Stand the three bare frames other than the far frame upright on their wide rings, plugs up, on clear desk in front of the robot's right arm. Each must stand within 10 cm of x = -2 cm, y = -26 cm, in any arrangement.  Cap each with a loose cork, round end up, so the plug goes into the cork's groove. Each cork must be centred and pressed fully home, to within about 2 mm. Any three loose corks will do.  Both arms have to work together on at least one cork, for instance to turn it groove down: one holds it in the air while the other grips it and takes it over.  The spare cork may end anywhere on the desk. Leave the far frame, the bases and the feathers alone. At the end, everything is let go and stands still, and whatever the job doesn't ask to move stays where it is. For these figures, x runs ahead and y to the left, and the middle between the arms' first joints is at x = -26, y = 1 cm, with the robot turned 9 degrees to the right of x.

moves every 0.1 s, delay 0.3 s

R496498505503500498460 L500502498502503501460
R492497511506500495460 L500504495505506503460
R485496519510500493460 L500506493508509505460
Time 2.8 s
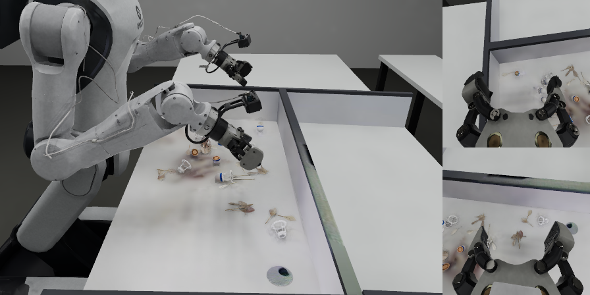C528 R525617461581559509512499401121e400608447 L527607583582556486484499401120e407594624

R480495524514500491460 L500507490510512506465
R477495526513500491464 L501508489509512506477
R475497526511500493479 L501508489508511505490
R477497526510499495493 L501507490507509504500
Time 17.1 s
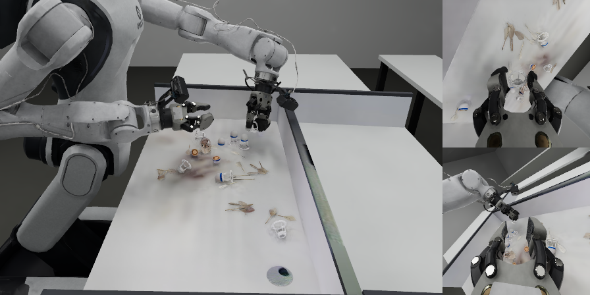C528 R494604502595501530526550417040e356589465 L526629526477584451435449444040e475560598

L495487489492487511490e497500511
L496489492494487510490
L495490491493487510490
L495490491492487511490
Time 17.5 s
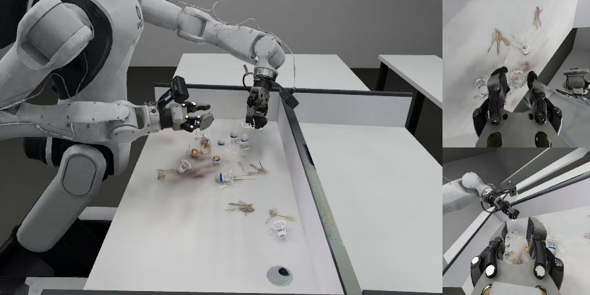C528 R494604502595501530526550417040e356589465 L524624522476573436457433440040e473562602

L495490492492486511490
L495491493492486511490
L495492493492487511490
L496494493492487511490
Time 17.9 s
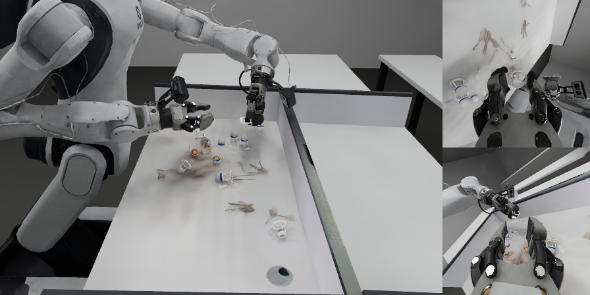C528 R494604502595501530526550417040e356589465 L523619517479562424481421441040e470565606

L496494494492486511490
R505501502 L496495495492486511490
R509502504 L496495496492487511490
R518502508 L496497497492488510490
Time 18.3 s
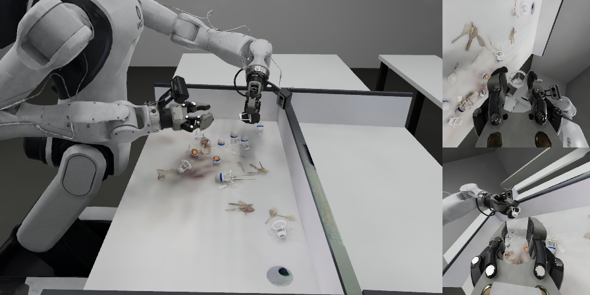C528 R494604502595501530526550417040e357590465 L522615514487549414506413450040e465570611

R522503509 L497498498494490508490
R521501509 L497499498495492507490
R512501505 L498499499497496504490
R510501505 L498501500498496504490
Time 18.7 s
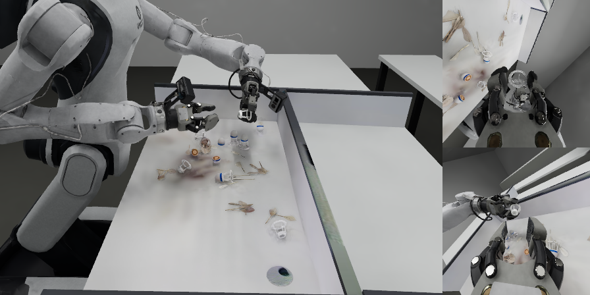C528 R501605505595501530526550417040e362594468 L521612512498537407528411464040e459576615

R511502505 L500500500497494505490
R511501505 L499501500497494504490
R509500504 L499501500498496503490
R507500503 L498500500498497503490
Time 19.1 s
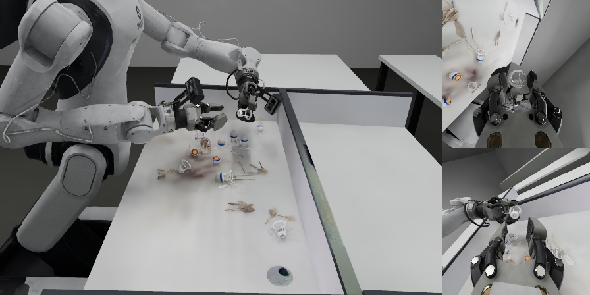C528 R505606506595501530526550417040e366597470 L521612512502533406535411470040e456578616

R506500503 L499500500498496503490
R504501502 L499501500499498502490
R504501503 L499501500499497503490
R505501503 L500500500498495504490
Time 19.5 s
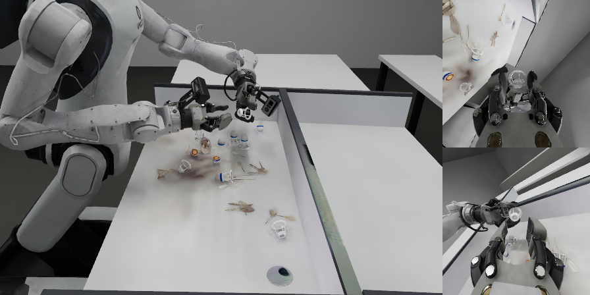C528 R508606508595501530526550417040e369599471 L520611512506530405540412475040e453580617

R505500503 L498501500497496503490
R503500501
hold
hold
